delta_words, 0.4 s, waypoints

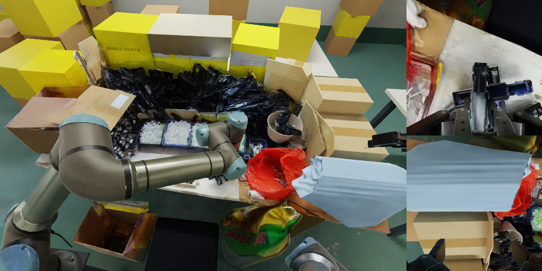R 514 434 324, 3 87 48, -99 -2 11, 88. L 99 813 469, -9 99 -11, -97 -11 -21, 25. Camera 864, 0 77 64, 100 0 0

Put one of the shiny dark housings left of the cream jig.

L up 12 cw 1 close 25
